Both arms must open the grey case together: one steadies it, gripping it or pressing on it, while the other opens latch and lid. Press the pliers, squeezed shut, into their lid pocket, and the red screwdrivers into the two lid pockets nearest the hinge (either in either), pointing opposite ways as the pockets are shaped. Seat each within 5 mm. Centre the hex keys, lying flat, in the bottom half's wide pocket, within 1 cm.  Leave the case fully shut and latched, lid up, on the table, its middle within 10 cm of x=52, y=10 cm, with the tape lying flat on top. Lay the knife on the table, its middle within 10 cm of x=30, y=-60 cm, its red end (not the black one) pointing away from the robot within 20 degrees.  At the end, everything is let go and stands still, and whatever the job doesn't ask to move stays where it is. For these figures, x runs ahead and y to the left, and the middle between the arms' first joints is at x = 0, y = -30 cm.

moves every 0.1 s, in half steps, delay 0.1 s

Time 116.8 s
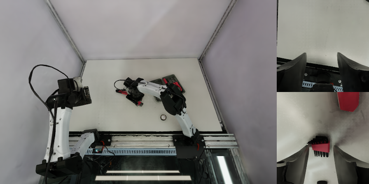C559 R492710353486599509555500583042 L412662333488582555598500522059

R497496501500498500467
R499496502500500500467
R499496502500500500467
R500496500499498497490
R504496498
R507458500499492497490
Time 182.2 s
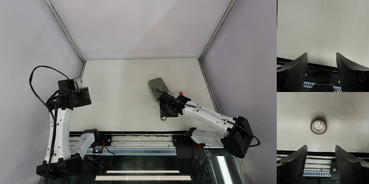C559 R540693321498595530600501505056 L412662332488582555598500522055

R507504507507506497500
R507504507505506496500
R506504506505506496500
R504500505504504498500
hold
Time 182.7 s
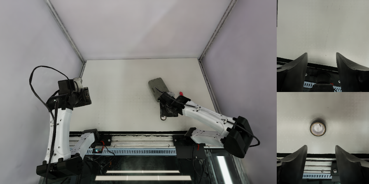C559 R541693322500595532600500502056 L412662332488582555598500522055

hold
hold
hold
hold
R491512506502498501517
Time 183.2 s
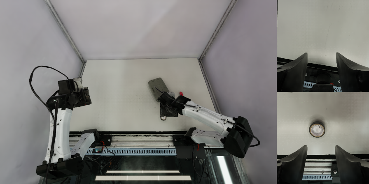C559 R541693322500594533600499501056 L412662332488582555598500522055

R483524516503500502517
R477542521503500502513
R474552526
R479556520
R483554516504498505500
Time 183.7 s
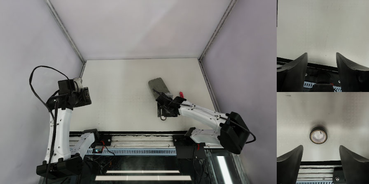C559 R540700324502595533600498501072 L412662332488582555598500522055

R489544510504498505500
R491536506502498504500
R491518506
R492508505
R492500505
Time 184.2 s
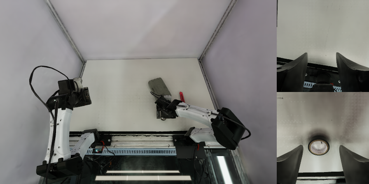C559 R539708324501594533600498501072 L412662332488582555598500522055

R493500503
hold
hold
hold
hold
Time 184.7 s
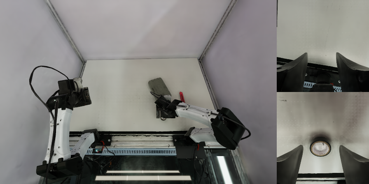C559 R539708325500594534600499501072 L412662332488582555598500522055

R498500499498500499460
R498500499498500499460
R498500499498500499460
R498498499500500500460
R498498499500500500460
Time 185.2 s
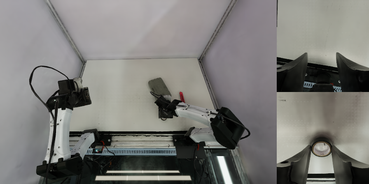C559 R539708325501594534600499501041 L412662332488582555598500522055

R498498499500500500460
R502498497498500499490
R504500493497500498490
R508470491495500497490
R511440490493502496490
R504412517497514498490
R495392546502528501490
R496404580503546502490
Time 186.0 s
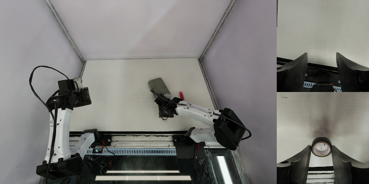C559 R538702326502595532600497500041 L412662332488582555598500522055

R507426596498560499490
R514448603496570495490
R516452604494574494490
R514446607499576494490
R514442610499578494490
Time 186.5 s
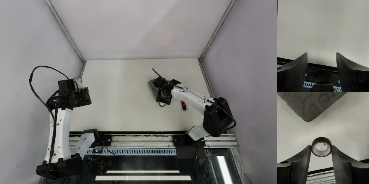C559 R536690346512595530594499466041 L412662332488582555598500522055

R518442608499578494490
R520444601495578492490
R520446601497576493490
R517448602499574494490
R518490582500560496490
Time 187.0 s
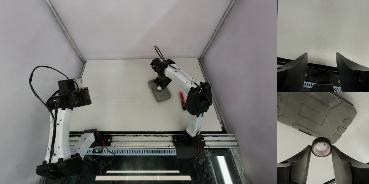C559 R533680372522595524571501429041 L412662332488582555598500522055

R519532564500548496490
R524564522497530493490
R520570510499518494490
R518562504500512496490
R516552505502508497490
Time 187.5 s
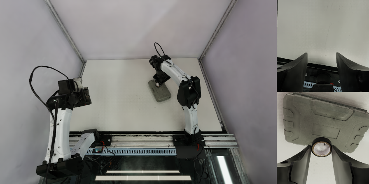C559 R534689381527595516555499416041 L412662332488582555598500522055

R515534509504508498490
R516528505504508498490
R517516503502506497490
R517508503502506497490
R516500505502506497490
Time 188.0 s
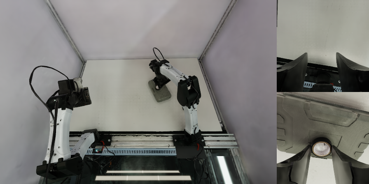C559 R534696381528595516554498416041 L412662332488582555598500522055

R516500505502506497490
R517500503502506497490
R516500505502506497490
R516500505502506497490
R515500502502506497490
R513500498
R509500496
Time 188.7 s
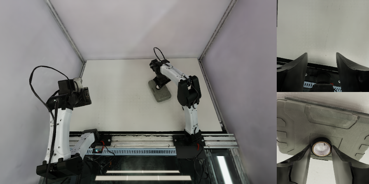C559 R535696382528594517552500415041 L412662332488582555598500522055

R508500495
R508500495
R510500492498500496522
R512500488496500495522
R513468482491498495522
R511432479489496495500
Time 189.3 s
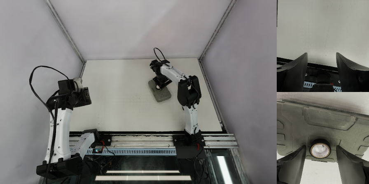C559 R536697381529594516551498414061 L412662332488582555598500522055

R509388477485478498500
R508358479481458500500
R514398469468430502500
R520448456457408502500
R525498440447394502500
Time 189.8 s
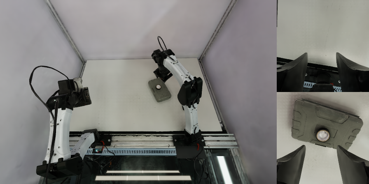C559 R538676383526595519567496426062 L412662332488582555598500522055

R523514444446388507500
R518508455452384513500
R518504459457382516500
R518508464461380518500
R519510469461378521500
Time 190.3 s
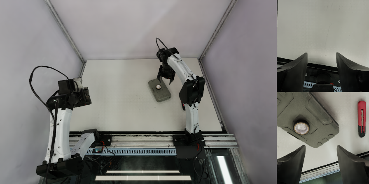C559 R544678378516598509597486480062 L412662332488582555598500522055

R517510476466378524500
R518508483472378527500
R515508488475378529500
R511508493478378531500
R507508500483378534500
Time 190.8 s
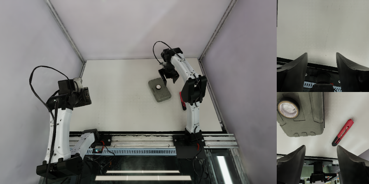C559 R550680377505600501592495538062 L412662332488582555598500522055

R504510500487378537500
R500510504491380537500
R496510507495380539500
R490508513500380542500
R484508514503380544500
